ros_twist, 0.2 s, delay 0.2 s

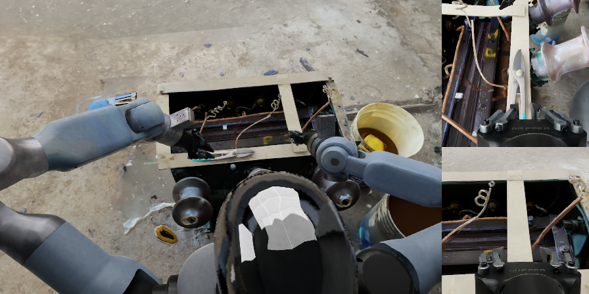R 494 -261 686, 71 -2 -71, -4 -100 0, 62. L 436 39 693, 6 -55 -83, -100 -2 -6, 20. Camera -36 66 1545, 50 -6 -86, -11 -99 0

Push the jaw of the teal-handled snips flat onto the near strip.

right_twist: {linear: {x: -0.006, y: 0.001, z: 0.006}, angular: {x: 0.00, y: 0.00, z: 0.00}}
right_gripper: {position: 0.062}
left_twist: {linear: {x: 0.000, y: 0.000, z: 0.007}, angular: {x: 0.00, y: 0.00, z: 0.00}}
left_gripper: {position: 0.019}
